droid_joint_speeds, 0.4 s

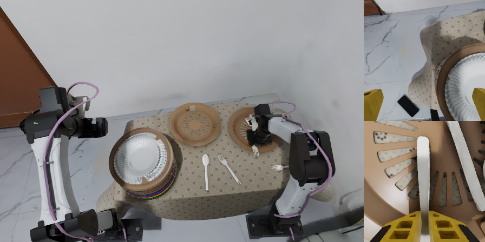R joints 2 107 65 -39 1 2, 359 -298 22, 17 0 -99, 0 -100 0, 8. L joints 14 77 99 -82 6 11, 278 362 317, 50 2 -87, 2 -100 -1, 94. Camera -118 43 943, 55 0 -83, -3 -100 -1

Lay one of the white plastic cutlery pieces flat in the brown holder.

[0.00, -0.15, 0.20, -0.37, 0.00, 0.00, 1.00, 0.00, 0.00, 0.00, 0.00, 0.00, 0.00, 0.00]
